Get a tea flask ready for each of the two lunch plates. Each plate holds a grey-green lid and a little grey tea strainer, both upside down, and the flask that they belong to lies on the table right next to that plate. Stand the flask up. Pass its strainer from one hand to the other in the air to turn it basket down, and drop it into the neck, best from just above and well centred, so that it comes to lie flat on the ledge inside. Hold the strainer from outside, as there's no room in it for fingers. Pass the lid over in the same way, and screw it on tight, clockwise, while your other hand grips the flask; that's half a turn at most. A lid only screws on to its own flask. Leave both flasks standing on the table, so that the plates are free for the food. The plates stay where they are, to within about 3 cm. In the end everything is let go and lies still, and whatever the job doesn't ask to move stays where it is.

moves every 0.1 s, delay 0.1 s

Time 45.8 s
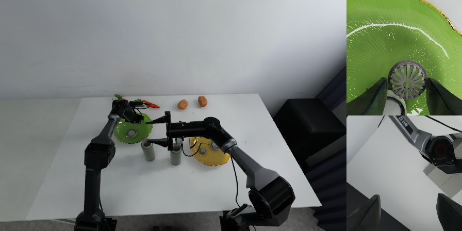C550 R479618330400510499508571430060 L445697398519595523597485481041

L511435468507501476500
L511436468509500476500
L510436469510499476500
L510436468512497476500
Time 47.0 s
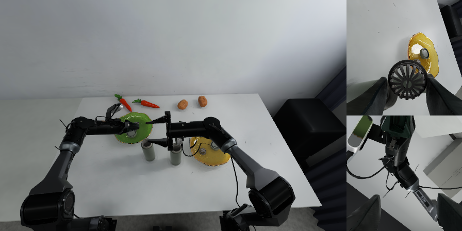C550 R479618330400510499508571430060 L461649354577551539563429469041

L507447460519494480500
L506449461519494481500
L506451462520494481500
L504458470517495484500
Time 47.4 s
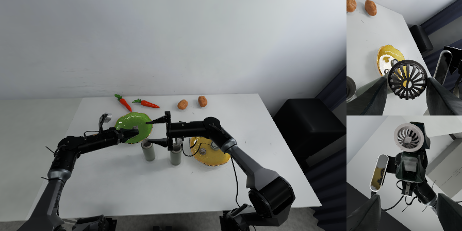C550 R479618330400510499508571430060 L467635339583526548549424457041

L501464477515495487500
L498475490510495492500
L496483498507496496500
L495488504504496498500
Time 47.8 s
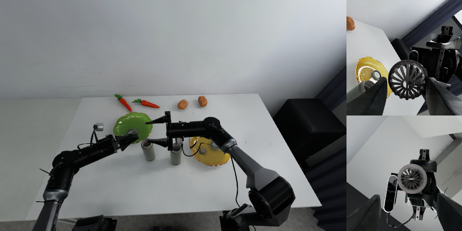C550 R479618330400510499508571430060 L470626331585510551540425448041

L495490505503496498500
L495490505503496498500
L495490505503496498500
L495490505503496498500
L495490505503496498500
L495490505503496498500
L495490505503496499500
L495490505503496499500
L495490505503496498500
L495490505503496498500
L495491505503496499500
L495491505503496499500
L495490505503496499500
L495491505502496499500
L495491505502496498500
L495490505502496498500
L495491505503496499500
L495491505503496499500
L495490505502496499500
L495490505503496499500
L495490505503496498500
L495491505503496499500
R492503501499501501500 L495491505503496499500
R485506501499502502500 L495490505502496498500
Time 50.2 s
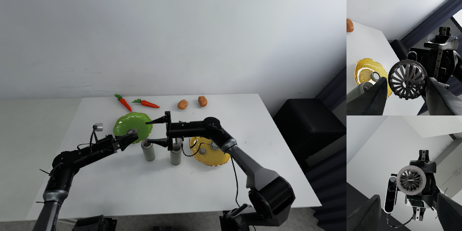C550 R478617330400509499507571430060 L470626331585509552540425447040

R480508502499503501500 L495491505502496499500
R479509502499503500500 L495491505502496499500
R482509503498503500500 L495490505503496498500
R486508503 L495490505503496498500
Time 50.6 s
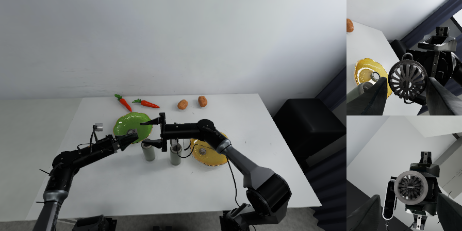C550 R473619329400508500505570429060 L470626331585509552540425447040

R491505502 L495491505502496499500
R492503502 L495491505502496499500
R492502502 L495490505502496498500
R491501502 L495490505503496498500
